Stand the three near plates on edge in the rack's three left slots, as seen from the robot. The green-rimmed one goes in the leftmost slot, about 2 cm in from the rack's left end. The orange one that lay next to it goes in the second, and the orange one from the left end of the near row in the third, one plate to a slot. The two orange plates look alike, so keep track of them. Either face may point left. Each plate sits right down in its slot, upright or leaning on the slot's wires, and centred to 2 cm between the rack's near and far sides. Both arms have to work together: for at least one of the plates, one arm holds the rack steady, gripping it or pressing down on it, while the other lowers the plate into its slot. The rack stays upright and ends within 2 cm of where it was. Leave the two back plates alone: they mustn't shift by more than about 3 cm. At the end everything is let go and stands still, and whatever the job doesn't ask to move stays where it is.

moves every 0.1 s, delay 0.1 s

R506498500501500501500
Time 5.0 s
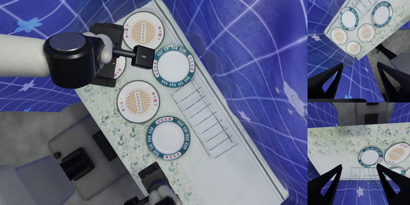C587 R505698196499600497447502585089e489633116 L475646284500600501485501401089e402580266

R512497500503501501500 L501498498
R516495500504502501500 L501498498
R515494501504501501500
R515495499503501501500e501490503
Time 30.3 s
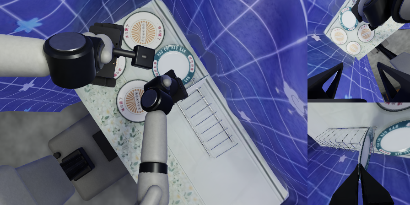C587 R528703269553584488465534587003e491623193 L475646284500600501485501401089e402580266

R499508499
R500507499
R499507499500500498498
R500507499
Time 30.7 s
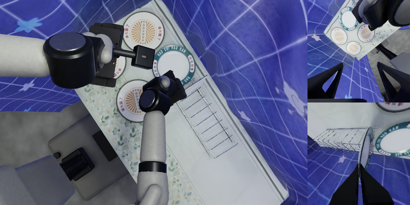C587 R528705269554584489465534587003e491624193 L475646284500600501485501401089e402580266

R500508499
R499507500500499499498
R499506500
R500505499
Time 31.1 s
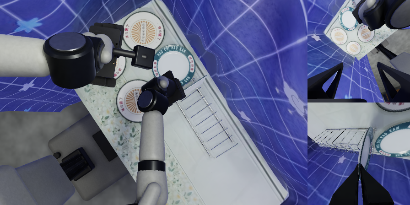C587 R527707269555583489466534587003e491625193 L475646284500600501485501401089e402580266

R500503499
R500502499
R501502499
R501502499
R500502499
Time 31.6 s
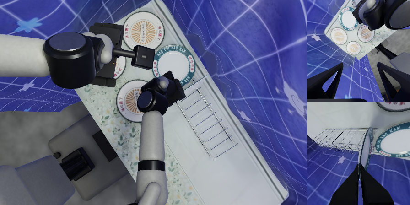C587 R527708269555583489466534587003e491625193 L475646284500600501485501401089e402580266

hold
hold
hold
hold
R501500500500500499516
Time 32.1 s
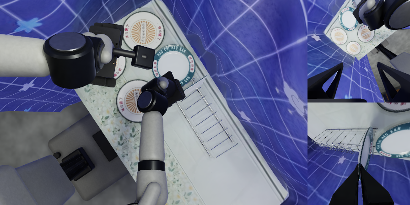C587 R527708268555583489466534587003e491625193 L475646284500600501485501401089e402580266

R501500500500500499516
R500500499500500500513
hold
hold
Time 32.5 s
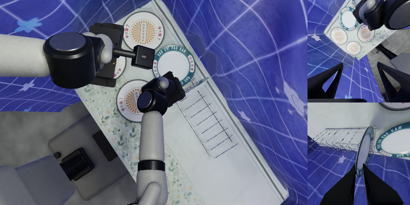C587 R528708268556582489466535587018e491625193 L475646284500600501485501401089e402580266

hold
hold
R495496500501501501500
R491493501503501501500
R489491501503501501500
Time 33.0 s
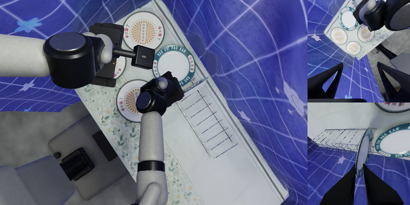C587 R526708269555583491466533588018e492625192 L475646284500600501485501401089e402580266

R492489501503502501500
R491493500508503503500
R488497499514504505500
R493500497510503504500
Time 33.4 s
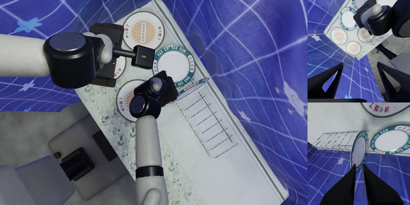C587 R520705270552585497467523591018e493623188 L475646284500600501485501401089e402580266

R495502495508503503500
R490504498510504504500
R485505498511503505500
R491505497506502504500
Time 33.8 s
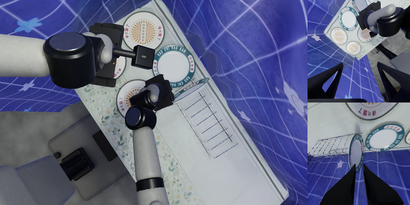C587 R517705269548587508470508595018e496623182 L475646284500600501485501401089e402580266

R492506496505502503500
R490506497507503503500
R486508495508502503500
R487508495508502503500
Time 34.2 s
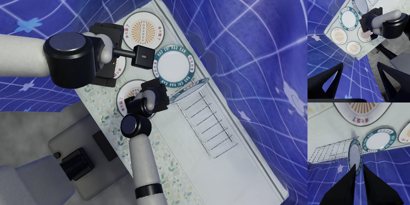C587 R512707268545588515473497596018e497625178 L475646284500600501485501401089e402580266

R493505497506502502500
R494505497505502502506
R491505496506502502506
R488508494507501503500
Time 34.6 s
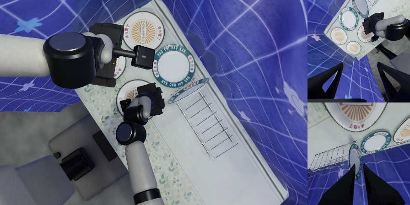C587 R508709267543588522476488596022e498627174 L475646284500600501485501401089e402580266

R488508494507501503500
R490507494507502502500
R493505497504502501500
R493505496504501502500
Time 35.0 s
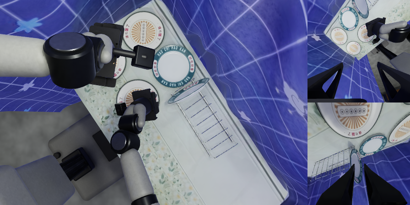C587 R504712265540587529478478595023e499629170 L475646284500600501485501401089e402580266

R491505496506501502500
R489507493506502502500
R489509492505502503500
R489506494506502502500e501513488
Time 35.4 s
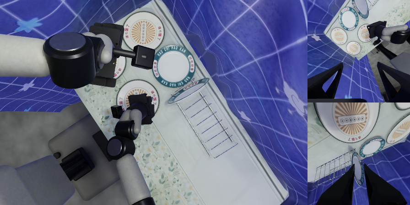C587 R500714263538586534481471594023e499632167 L475646284500600501485501401089e402580266

R490506494506502502500e500513489
R489509492505501503506
R491508492505501502506
R491506492506502502500
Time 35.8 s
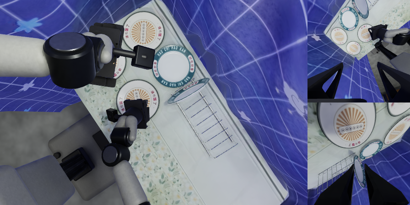C587 R495717260536584541484463591027e499636163 L475646284500600501485501401089e402580266

R489507492506502502500
R490507492506502502500
R490507492506502502500
R493504495504501502500
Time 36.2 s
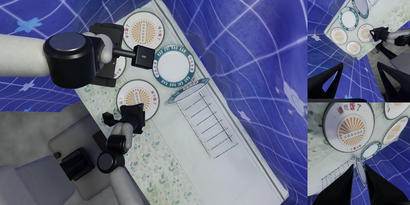C587 R491719257535581547487455588029e498640160 L475646284500600501485501401089e402580266

R493505494503501502500
R493504493505501502500
R490507490506501502500
R491508490506502502500
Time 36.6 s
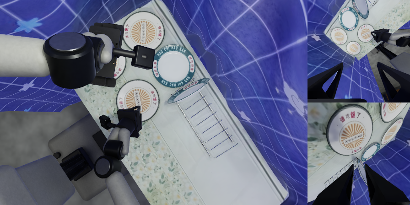C587 R488721255534579551490449585029e498643157 L475646284500600501485501401089e402580266

R491507491506502502500
R491506491506501502500
R494505493503501502500
R496505493503502502506
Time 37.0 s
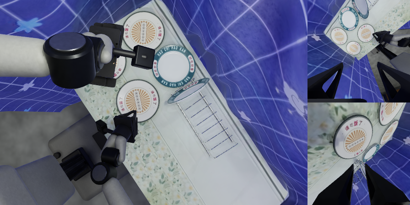C587 R484724251533576557493442581029e497646153 L475646284500600501485501401089e402580266

R494504493506502502506
R492507489507502502500
R491509487506502503500
R492507489506502503500
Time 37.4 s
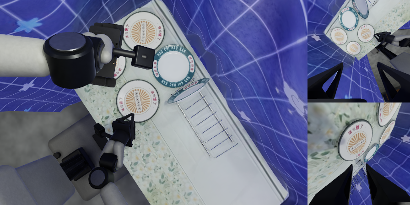C587 R482726248532572562496436577034e495650150 L475646284500600501485501401089e402580266

R493505491505501502500
R493506491505501502500
R494507490507502502500
R494508489507503503500
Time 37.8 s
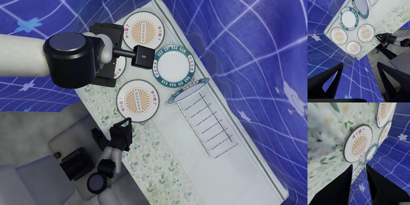C587 R479728244531568567500430571034e493653145 L475646284500600501485501401089e402580266

R496508489506503503500
R498507491506502502500
R500504495504502501500
R500506496504502502500
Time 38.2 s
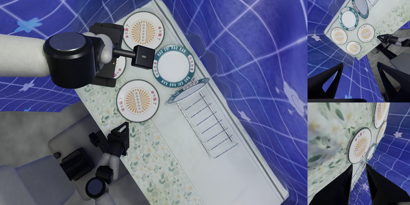C587 R476730240530562572504424564034e491657141 L475646284500600501485501401089e402580266

R501507497506502502500
R501509494506502502500
R499510494505502503500
R500508496505502503500
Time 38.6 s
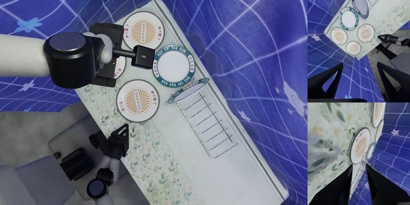C587 R475732239530557576507419558034e488660138 L475646284500600501485501401089e402580266

R501507496504502502500
R501505497
R502504499502501501500e494508494
R503504502503501501500e493509493
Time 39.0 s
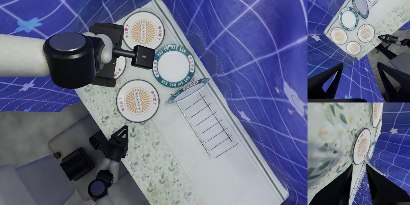C587 R475735238531554578511416554034e486663136 L475646284500600501485501401089e402580266

R502505501503501501500
R499505502503501501500
R503505502504501501500
R503505503504501501500
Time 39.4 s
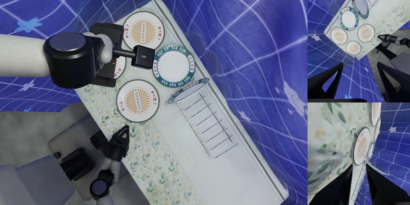C587 R476736238531551580512414550034e484666135 L475646284500600501485501401089e402580266

R502505503503501501500
R501505504503501502500e490512495
R501504504504501502500e489513493
R500506501503501502500
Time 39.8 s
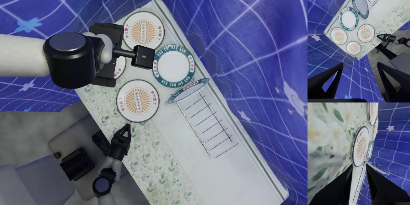C587 R477737240531547583514412545034e482669134 L475646284500600501485501401089e402580266

R498506500
R502503501
R503500502e496504498
R502500502e496504498
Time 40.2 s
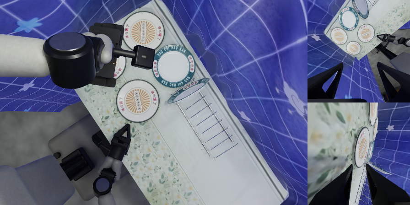C587 R476739240531546583516411543034e480671133 L475646284500600501485501401089e402580266

hold
hold
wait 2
R502504502
R502507505
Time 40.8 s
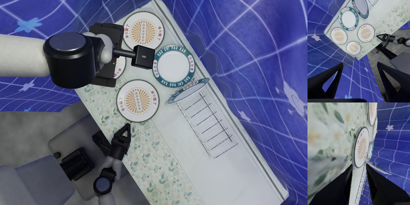C587 R477739240531546583516411543034e479672132 L475646284500600501485501401089e402580266

R500508507
R498506508e490513501
R499505507e489512499
R499505505
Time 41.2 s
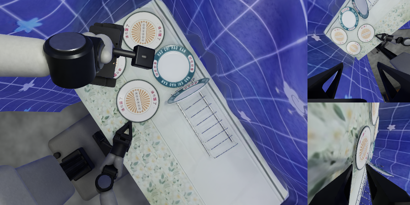C587 R478742242532546583515411543034e478675133 L475646284500600501485501401089e402580266

R497502506
R500500508
R502500507
R502500506e494507500
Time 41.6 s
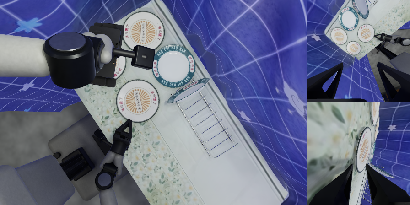C587 R477743244531546583516411543034e476677134 L475646284500600501485501401089e402580266

R502500506e493507499
R500500505
R499500506
R500499507
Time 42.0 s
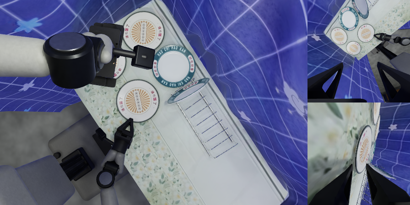C587 R478743245531546583516411543034e475678134 L475646284500600501485501401089e402580266

R501498506
R501500504
R502500505
R503499507
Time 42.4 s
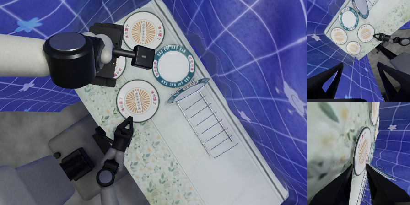C587 R478743247531546583516411543034e475679134 L475646284500600501485501401089e402580266

R503499507e495506501
R502499505501501500466e495506500
R499500502501501500466
R496499502501500500481
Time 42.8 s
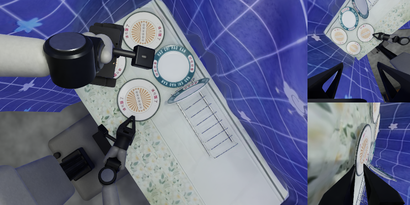C587 R481743248532546583516411543012e474680135 L475646284500600501485501401089e402580266

R497499501
R497499501
R497499501
R497500501
R498500501
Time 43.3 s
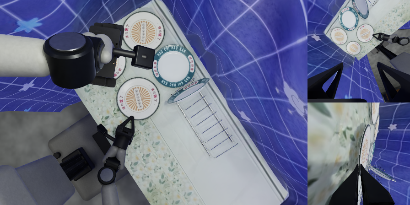C587 R480743249532545583516411543004e474680135 L475646284500600501485501401089e402580266

hold
hold
hold
R500494501498498500497
R501489502496497499497
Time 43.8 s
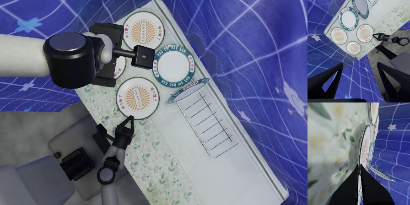C587 R479743249531545583516411543004e474680135 L475646284500600501485501401089e402580266

R503486501494496499497
R508485501494497497497
R508484501494497497497
R506487501495498498498
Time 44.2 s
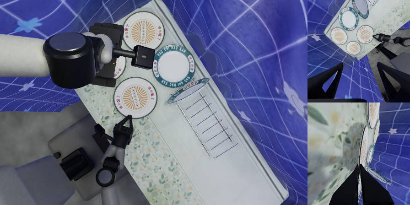C587 R478738250527551581513414550004e478676135 L475646284500600501485501401089e402580266

R506487502495497498498
R505486503495497498498
R505484504495497497498
R505484504495497497498
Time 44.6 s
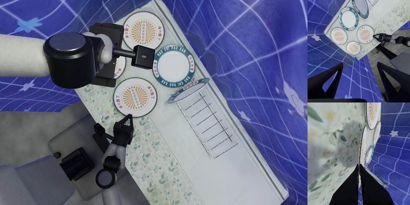C587 R479733251525557578510418556003e481672135 L475646284500600501485501401089e402580266

R505484504495497498498
R506483504496497498498
R505486503497497498498
R504486503496497498498
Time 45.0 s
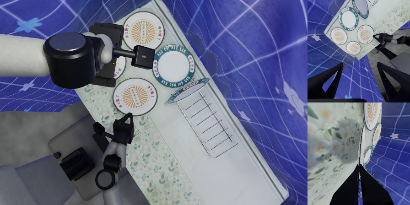C587 R480728252523561575506422562003e485668136 L475646284500600501485501401089e402580266

R503485503495497498498
R504481505496497498498
R504481505496497498498
R504482503496497498498
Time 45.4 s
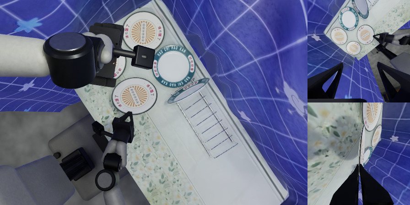C587 R480723253521566572502426567003e487664137 L475646284500600501485501401089e402580266

R503483503496496498498
R503484503496497498498
R504483502496497498498
R503483501496497498498
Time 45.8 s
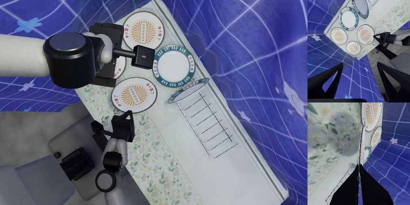C587 R480717254519570569498430572003e490659138 L475646284500600501485501401089e402580266

R504482501495497498498
R504482501495497498498
R504481502496497498498
R505481501496497498498
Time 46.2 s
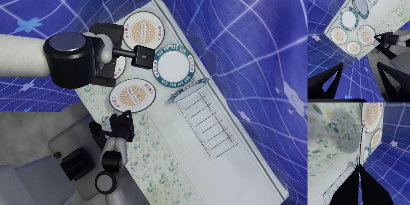C587 R480712254517575564494436577003e492654139 L475646284500600501485501401089e402580266

R506481501496497498498e508477505
R507481501497497498498e508475505
R507481499496497497498
R505483497496497498498
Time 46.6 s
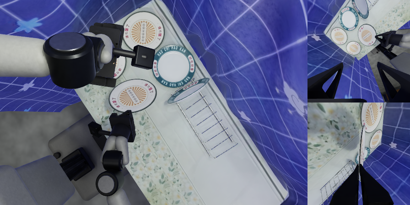C587 R481706254516578560490441580003e495647140 L475646284500600501485501401089e402580266

R505482498496497498498
R507481498496498497498
R507480499496497497498e504474503
R505481499496497498498e504472503
